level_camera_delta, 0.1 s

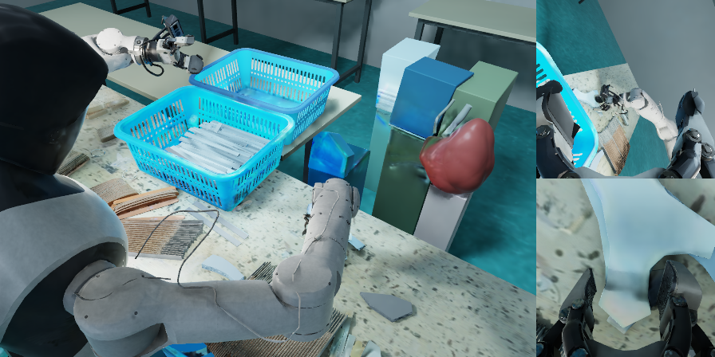R 157 859 754, 2 95 32, 99 1 -10, 67. L -202 456 1120, 99 1 -10, -5 -87 -50, 102. Camera 888, 0 64 77, 100 0 0

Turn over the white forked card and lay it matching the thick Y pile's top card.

R499491499500500500501 L500500500500500500501
